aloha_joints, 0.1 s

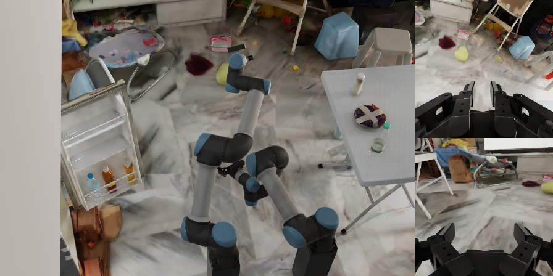R joints -165 -8 90 -245 -80 0, 667 112 325, 86 41 -29, 41 -91 -5, 85. L joints -206 -53 44 -132 -88 -25, 871 -15 948, 71 -31 -64, -13 -94 31, 23. Camera -1178 539 2800, 64 -11 -76, -17 -98 0
[-3.600, -0.923, 0.768, -2.297, -1.532, -0.440, 0.27, -2.879, -0.141, 1.574, -4.271, -1.400, -0.002, 1.00]

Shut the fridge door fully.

[-3.469, -0.957, 0.745, -2.238, -1.496, -0.402, 0.27, -2.879, -0.141, 1.574, -4.271, -1.400, -0.002, 1.00]
